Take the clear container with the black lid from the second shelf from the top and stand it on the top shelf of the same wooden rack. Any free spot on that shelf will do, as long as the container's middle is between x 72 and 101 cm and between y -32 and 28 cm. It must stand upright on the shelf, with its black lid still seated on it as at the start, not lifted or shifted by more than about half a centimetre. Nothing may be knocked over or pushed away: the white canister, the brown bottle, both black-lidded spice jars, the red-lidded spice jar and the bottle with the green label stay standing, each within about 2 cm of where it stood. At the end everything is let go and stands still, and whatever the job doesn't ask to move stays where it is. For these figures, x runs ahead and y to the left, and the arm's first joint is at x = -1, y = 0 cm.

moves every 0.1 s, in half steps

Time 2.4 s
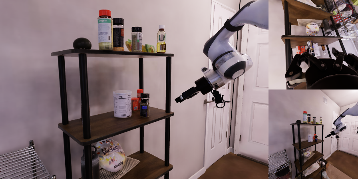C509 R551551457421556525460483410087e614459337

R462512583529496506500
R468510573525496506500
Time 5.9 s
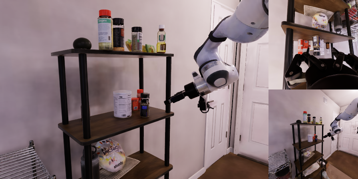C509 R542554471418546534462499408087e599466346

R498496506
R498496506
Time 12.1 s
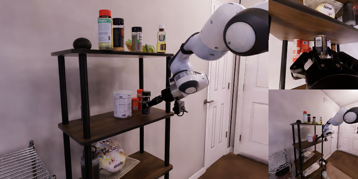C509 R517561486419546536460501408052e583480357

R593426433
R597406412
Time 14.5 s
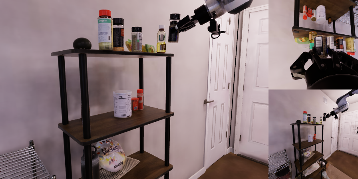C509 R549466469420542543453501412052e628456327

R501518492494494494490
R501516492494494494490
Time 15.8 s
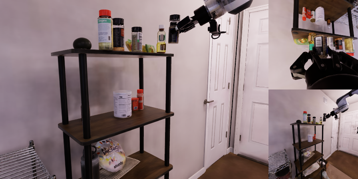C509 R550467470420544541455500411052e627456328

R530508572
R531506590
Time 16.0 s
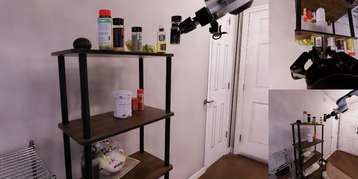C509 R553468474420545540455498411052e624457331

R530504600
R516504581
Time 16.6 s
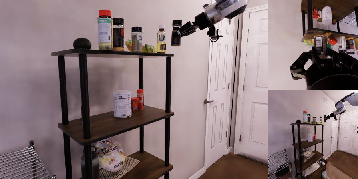C509 R557469491420544539455498411052e611463347

R468504603504498496490
R449504592504498496490
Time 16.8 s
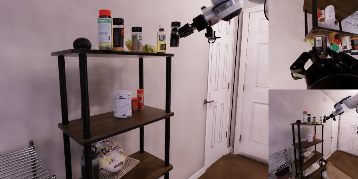C509 R556469498420544540455499411052e608468355

R430502582
R423500570
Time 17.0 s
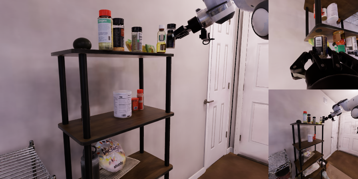C509 R551471504420545539456500410052e605473361

R426496560
R449492542
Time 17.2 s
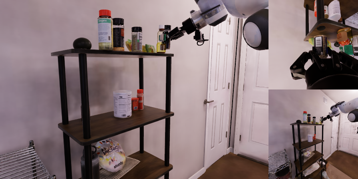C509 R545471507420545539456500410052e604478367

R462500533
R472506526
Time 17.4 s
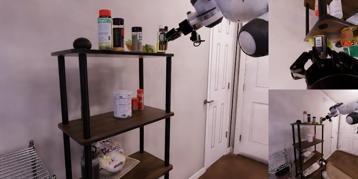C509 R543472509420546539456500410052e603481370

R476508522
R479504516
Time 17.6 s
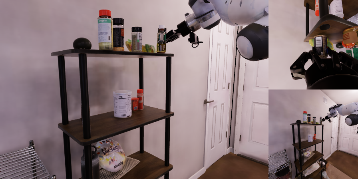C509 R541475511420547539456500410052e603483372

R487504511
R495502508
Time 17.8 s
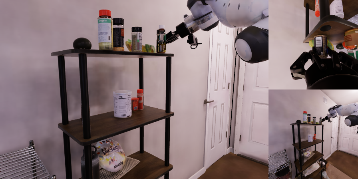C509 R540476512421547538456500410052e602484373

R498500506
R500496504
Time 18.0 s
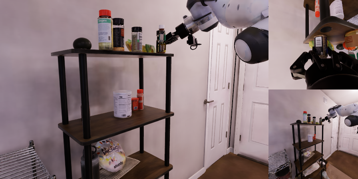C509 R539477512421547538457500410052e602485373

R502498504
R502502504
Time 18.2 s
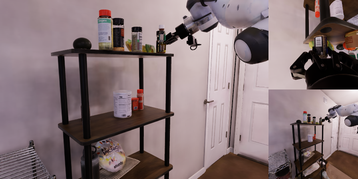C509 R539478512421547538456499410052e602485373

R502506504
R502504502
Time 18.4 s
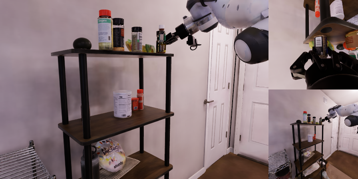C509 R539478512421547538456499410052e602485373

R502504502
R502504500
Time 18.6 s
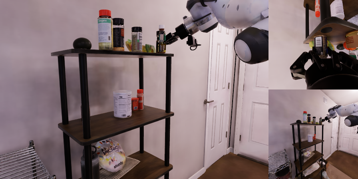C509 R539478512420547538456499410052e602485373

R502504500
R502504500
R502504500
R502504500
R502504500
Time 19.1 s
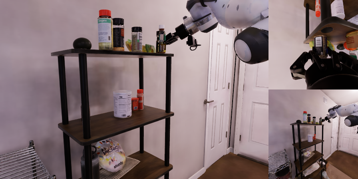C509 R539478513420546539456500410052e602485373

R504504498
R504504496
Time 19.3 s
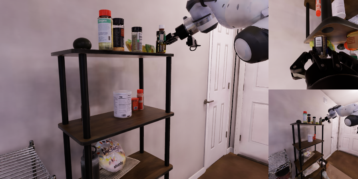C509 R539478513420546540456500410052e602484372

R504504496
R504506496
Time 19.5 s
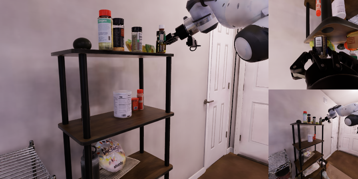C509 R539478513420545540456501410052e601484372

R504506496
R504506496
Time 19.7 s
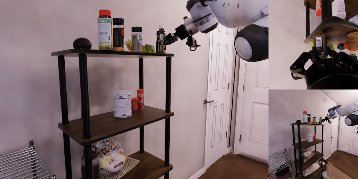C509 R539478513420545540455501410052e601484372

R504506496
R504506496
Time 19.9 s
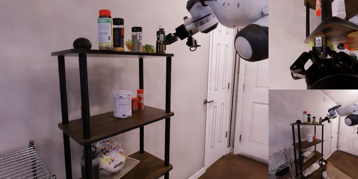C509 R539478513420545540455500410052e601483372

R502506496
R502506498
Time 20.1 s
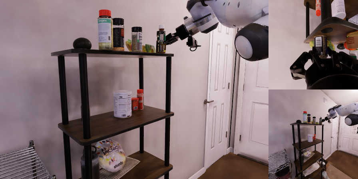C509 R539478512420545540455500410052e601483371

R502506498
R502506498
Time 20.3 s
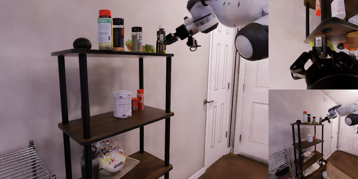C509 R539478512420545540455500410052e601483371

R502506500
R500506500498500498514
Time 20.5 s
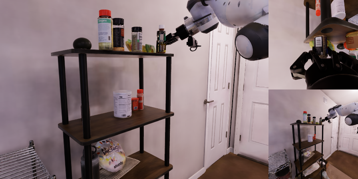C509 R539478512420545540456500410052e601483371

R500506500498500498514
R500506500498500498514
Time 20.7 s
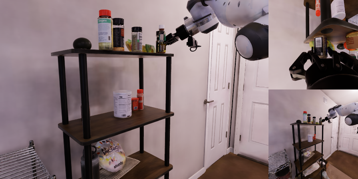C509 R539478512420545540455500410062e601483371

R500502500498500498508
hold
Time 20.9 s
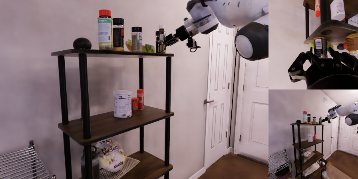C509 R539479512420545539455499410066e601483371

R502492500
R502492500
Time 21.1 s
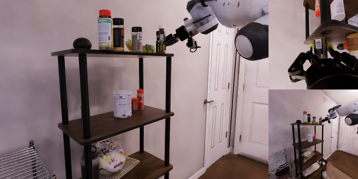C509 R539479512420545539455499410066e601483371

R502492500
R502492500
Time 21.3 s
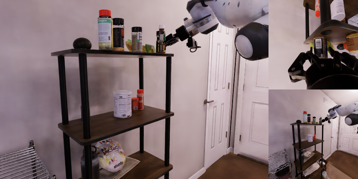C509 R539479512420545539455499410066e601483371

R502494500
R502494500
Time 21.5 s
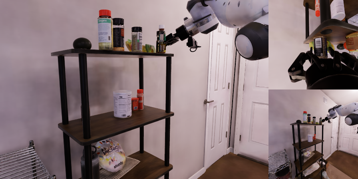C509 R539479512420545540456499410066e601483371

R516496495
R531496488
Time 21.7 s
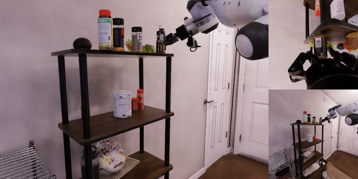C509 R540478512420545540455500410066e601482371

R556494474
R575492462
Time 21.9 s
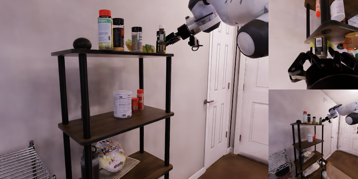C509 R543477511421545540455500411066e602481369

R569494460
R565496455
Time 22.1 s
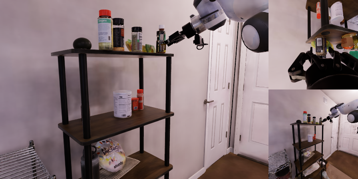C509 R549476510421545541455500411066e604477367

R555500458
R547504460
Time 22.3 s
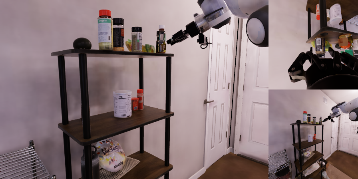C509 R553475507421545540455500411066e606475364

R541506465
R534506469
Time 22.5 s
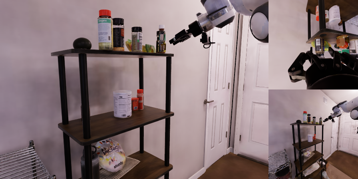C509 R556475506420545540455500411066e607473362

R528506474500498500521
R524506476500498500521
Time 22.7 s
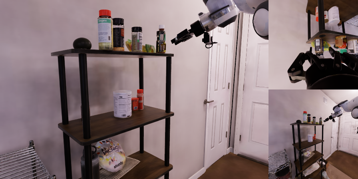C509 R558475504420545540455500411074e607472360

R522506478500498498518
R523504480500500498508
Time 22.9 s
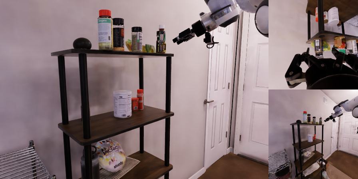C509 R559475503420545540455500411087e608471359

R523502480
R521502482
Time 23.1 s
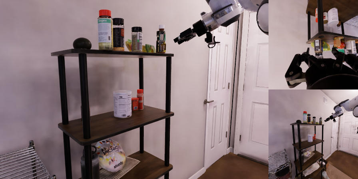C509 R560475503420545540455500411087e608470358

R517502485
R513504489
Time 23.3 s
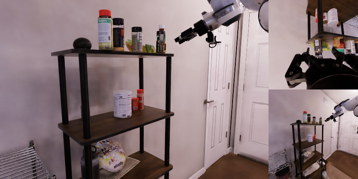C509 R561475502420545540455500411087e609469358

R509504491
R506506494
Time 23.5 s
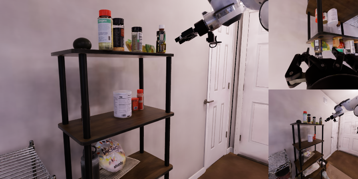C509 R561475502420545540455500411087e609469357

R506504494
R506504496
R506504496
R508504495
R508504495
R508502495
R506502496
R506502496
R506502496
R508502495
R508502495
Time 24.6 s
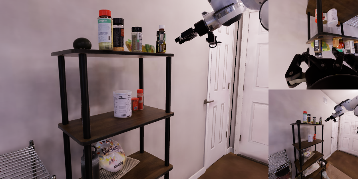C509 R561475501420545540455500411087e609469357

R506502496
R504502496
